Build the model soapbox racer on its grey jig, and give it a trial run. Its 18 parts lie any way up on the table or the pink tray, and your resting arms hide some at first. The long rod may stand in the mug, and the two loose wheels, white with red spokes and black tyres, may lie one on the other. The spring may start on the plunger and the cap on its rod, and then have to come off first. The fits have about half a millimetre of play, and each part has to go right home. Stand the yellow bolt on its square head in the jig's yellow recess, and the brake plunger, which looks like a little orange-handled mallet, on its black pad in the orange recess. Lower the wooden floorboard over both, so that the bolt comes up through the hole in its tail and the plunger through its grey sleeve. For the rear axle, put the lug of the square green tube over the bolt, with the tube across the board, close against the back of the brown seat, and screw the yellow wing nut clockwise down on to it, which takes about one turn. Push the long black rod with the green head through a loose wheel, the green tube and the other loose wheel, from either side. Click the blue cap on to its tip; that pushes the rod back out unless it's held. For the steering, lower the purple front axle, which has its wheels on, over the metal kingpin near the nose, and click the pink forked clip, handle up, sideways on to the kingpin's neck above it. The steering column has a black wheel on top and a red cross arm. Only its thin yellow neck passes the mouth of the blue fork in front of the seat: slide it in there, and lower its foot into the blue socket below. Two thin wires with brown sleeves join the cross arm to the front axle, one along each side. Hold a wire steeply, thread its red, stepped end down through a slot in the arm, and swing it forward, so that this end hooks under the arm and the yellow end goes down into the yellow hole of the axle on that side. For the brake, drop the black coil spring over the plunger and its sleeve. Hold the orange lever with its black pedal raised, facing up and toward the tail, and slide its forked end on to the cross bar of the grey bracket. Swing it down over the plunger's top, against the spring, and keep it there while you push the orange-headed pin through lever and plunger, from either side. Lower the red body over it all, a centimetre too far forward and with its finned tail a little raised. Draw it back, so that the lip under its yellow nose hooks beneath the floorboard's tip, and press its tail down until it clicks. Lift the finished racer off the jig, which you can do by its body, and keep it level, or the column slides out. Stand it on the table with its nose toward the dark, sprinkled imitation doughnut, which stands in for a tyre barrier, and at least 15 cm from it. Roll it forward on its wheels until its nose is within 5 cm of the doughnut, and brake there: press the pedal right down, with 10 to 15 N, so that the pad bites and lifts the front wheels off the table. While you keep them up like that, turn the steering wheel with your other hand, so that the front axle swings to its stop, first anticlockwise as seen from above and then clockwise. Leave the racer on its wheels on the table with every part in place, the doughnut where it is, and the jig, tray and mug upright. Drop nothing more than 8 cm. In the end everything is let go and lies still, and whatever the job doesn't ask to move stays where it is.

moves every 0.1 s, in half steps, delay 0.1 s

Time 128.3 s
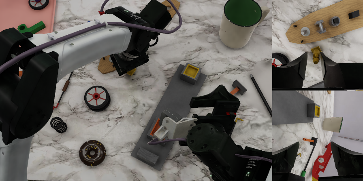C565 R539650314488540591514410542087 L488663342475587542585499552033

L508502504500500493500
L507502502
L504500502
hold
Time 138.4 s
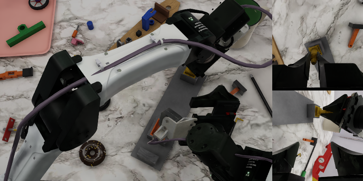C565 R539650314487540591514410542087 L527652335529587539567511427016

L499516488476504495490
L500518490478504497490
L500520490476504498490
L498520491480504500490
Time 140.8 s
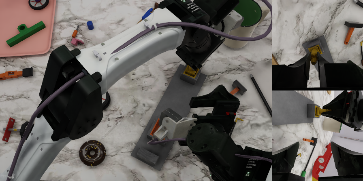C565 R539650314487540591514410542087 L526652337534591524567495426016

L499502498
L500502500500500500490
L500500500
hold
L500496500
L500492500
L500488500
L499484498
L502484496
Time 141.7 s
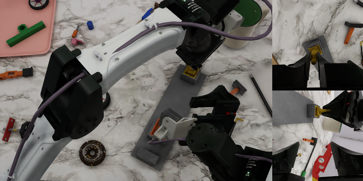C565 R539650314487540591514410542087 L526652337534591524567495426016

L504484495
L502484493506502501490
L502484493507500502490
L502486493512500506490
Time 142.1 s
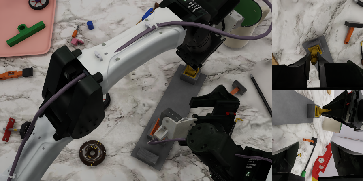C565 R539650314487540591514410542087 L526652337533591524567495426016

L499486496516500508490
L500486493520500510490
L498486494522500513490
L498486494522500513490
L497488492521500512490
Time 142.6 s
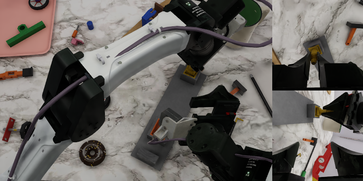C565 R539650314487540591514410542087 L527652336530591530567502426016

L495488494520500510490
L495488494516500508490
L495488496512500506490
L495488496508502504490
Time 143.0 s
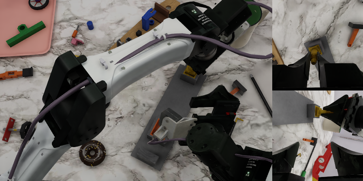C565 R539650314487540591514410542087 L527652336526590536567510427016

L495488496505502504490
L495488496505502504490
L495488496505502504490
L495488496505502504490
L495488496
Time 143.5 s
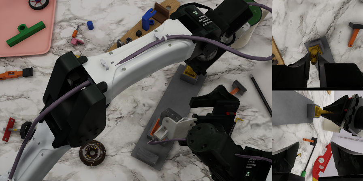C565 R539650314487540591514410542087 L527652336525589537567511427016

L495488496
L493488498
L493490498
L495490496
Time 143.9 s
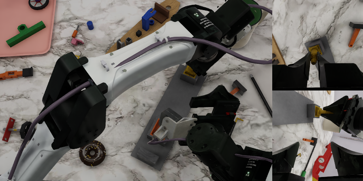C565 R539650314487540591514410542087 L527652336525589539567513427016

L493490498
L496490498
L496490498502500499490
L497490500505500496490
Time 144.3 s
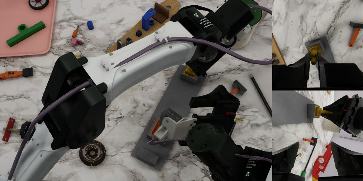C565 R539650314487540591514410542087 L527652335525589539567513427016

L498492501508502494490
L504492505513504490490
L508494504511504492490
L508498504510504493490
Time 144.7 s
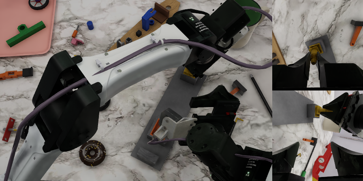C565 R539650314487540591514410542087 L525652335526587541566514427016

L511502504506502495490
L510504503504502495490
L511506502
L511506502
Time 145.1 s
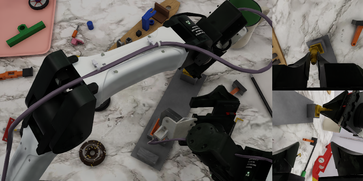C565 R539650314487540591514410542087 L525653335527586543566516427016

L512504499
L512504499
L512504499
L512502499
L512504499
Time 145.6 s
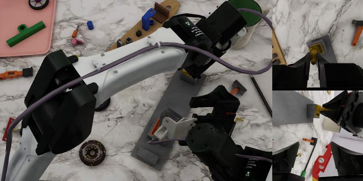C565 R539650314487540591514410542087 L525653335528586543566516427016

L512502499
L512502499
L510504500
L510502500
L510502500
L508502501
L508502501
L508502501
L508502501
L508502501
L507502502
L504502502
hold
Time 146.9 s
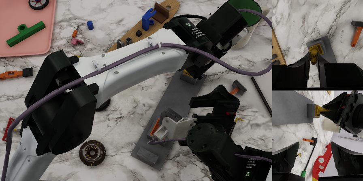C565 R539650314487540591514410542087 L525653335528585544566516426016

L504502502
hold
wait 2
L498500504
L498500504
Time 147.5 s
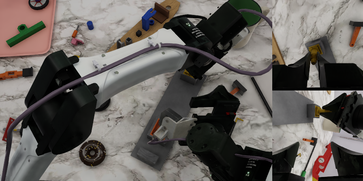C565 R539650314487540591514410542087 L526653335529585543565515426016

L498500504
L498500504
hold
L500500503
L500500500
L502502496503500500490
L502502493
L504502489503502498490
L506502488
L505504486
L503504490499502496490
L501504492495502494490
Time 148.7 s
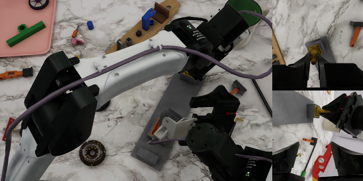C565 R539650314487540591514410542087 L526653335529585545566517426016

L501506492490502493490
L502506493486502491490
L502508493480502490490
L506510491476504488490
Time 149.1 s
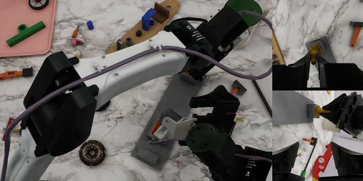C565 R539650314487540591514410542087 L526653335529585544566516426016

L504510492472502489490
L504512492473502491490
L502512493474502492490
L502514493476504491490
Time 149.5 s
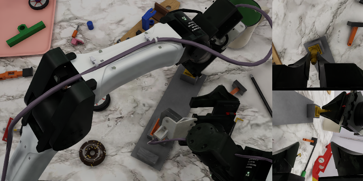C565 R539650314487540591514410542087 L526653335533587536566506425016

L504514495480504493490
L502516496481504494490
L502516496488502497490
L500516497490502497490
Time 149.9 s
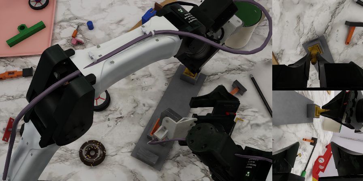C565 R539650314487540591514410542087 L526653336536588530566499425016

L500516497492502499490
L500516497494502499490
L500514497494500499490
L500514497
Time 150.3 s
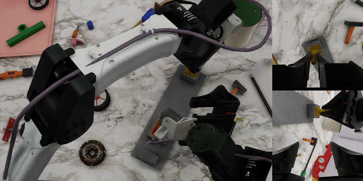C565 R539650314487540591514410542087 L526653336537589528566497425016

L502514499
L502514499
L499510498
hold
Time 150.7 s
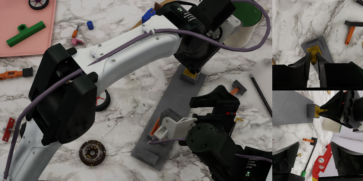C565 R539650314487540591514410542087 L526654336537589527566496425016

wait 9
R500500497500502503500
R499498496498502507500
R498496487490508517500
R497492480485514526500
R490484467475522546500
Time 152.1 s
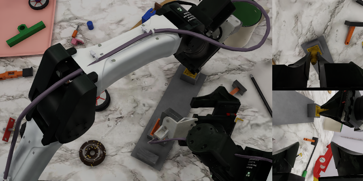C565 R539650313488541590518411543087 L526654336537589527566496425016

R487482457467528560500
R491486444457536570500
R494494432449540576500
R496500425443542581500
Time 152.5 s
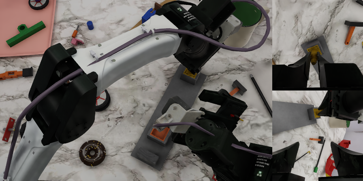C565 R536645309485547587548426548087 L526654336537589527566496425016

R498502421438544584500
R497500420438546587500
R494496419438546587500
R492494420436548588500
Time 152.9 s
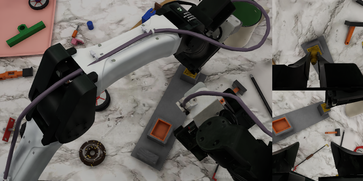C565 R533643299477558578580466549087 L526654336537589527566496425016

R491490422438548590500
R488488424438548590500
R484484422438546590500
R483488425440542586500
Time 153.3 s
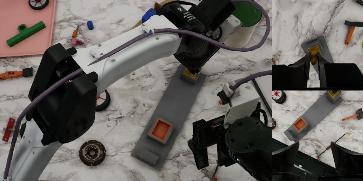C565 R531640289465564569593517532087 L526654336537589527566496425016

R485498424438540580500
R492510433442536566500
R498514441447532555500
R510510467458526534500 L502504496498502501514
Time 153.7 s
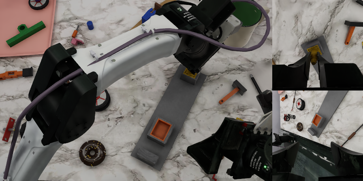C565 R527633281450559563580560507087 L526654336537589527566496425016

R523508488469518516500 L504506492498502501509
R548498521481512492500 L504504492498502501508
R569480545491508474500 L499490496
R587452565501498459500 L495476496
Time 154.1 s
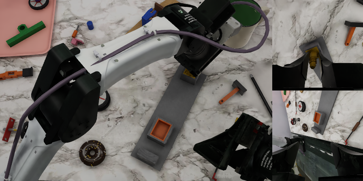C565 R531633281452562562573567488087 L527656336537589525565494424025

R593440573507486447500 L493466498
R601440577510478437500 L492444493
R606442578509474433500 L490424490503500500500
R608440579511472432500 L488394481506500498500
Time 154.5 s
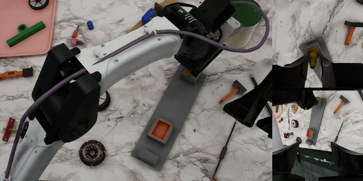C565 R548622297474569568585550482087 L527656335537589525565494425025

R610436582510474430500 L488370477511500494500
R606440580509476433500 L491336464516502485500
R603442577509480436500 L499298456525502476500
R590452560509484446500 L521278449537504462500
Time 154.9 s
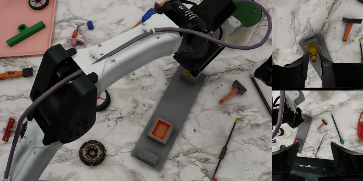C565 R564613313491571569597522490087 L526651333537590524565493425025

R577458549507488452500 L541286449544504452500
R556472531503492465500 L568332461552502443500
R541478521504494475500 L589372475558500434500
R527486509501496484500 L594430492558496434500
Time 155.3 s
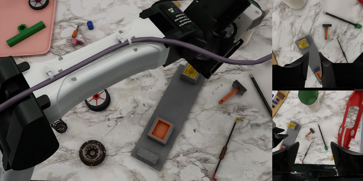C565 R574607321502570572600503495087 L532633323555577533560491420025

R518488504502498489500 L594458502556494435500
R512490503501498494500 L580488512550492440500
R508494501 L568504517545492443500
R508494501 L557520519538490451500
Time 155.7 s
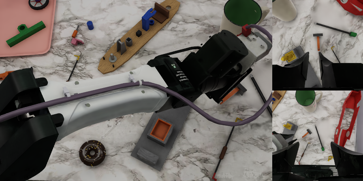C565 R576607322504569572600499496087 L542645318569559542556493417025

R507494500 L550544517531490459500
R506494501 L542534513527492467500
R504496499 L537512512524492469500
L532472516522492473500
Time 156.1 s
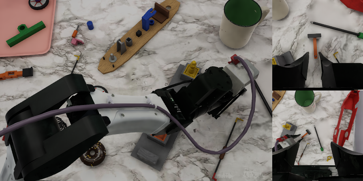C565 R577606322505569573600497496087 L546665317575548546556494417025

L527450519521492474500
R498502497 L520440517517492480500
L514444515515492486500
L508452511513492490500
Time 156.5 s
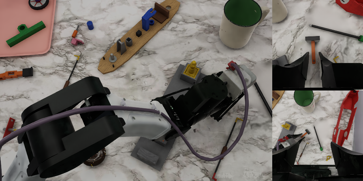C565 R578606322505569572600497496087 L550666318578539549555493417025

L506458511511492494500
L504462509509492496500
L503464508509494496500
L505464506509494496500
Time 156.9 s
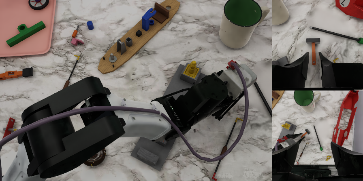C565 R578606322505569572600497496087 L550666319578537550556493418025

L505466506506496495500
L503468508506498495500
L505470506505500496500
L505470506504500495500
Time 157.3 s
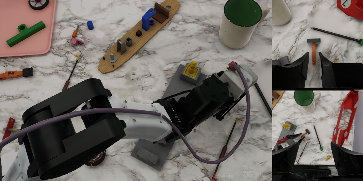C565 R578606322505569572600497496087 L550665319577537553558495419025

L505472504
L505474504
L505480504
L504490502
